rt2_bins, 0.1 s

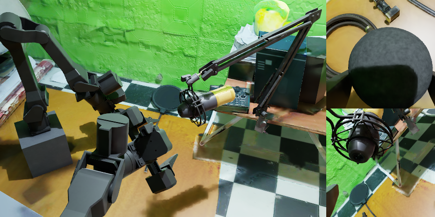R 237 -145 379, 87 38 -31, 12 -77 -63, 85. L 266 273 108, 48 12 -87, 1 -99 -13, 60. Camera -22 -620 927, 36 67 -64, 88 -47 0

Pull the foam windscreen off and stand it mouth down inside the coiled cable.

0 128 128 128 128 128 128 0 134 135 129 123 115 135 94
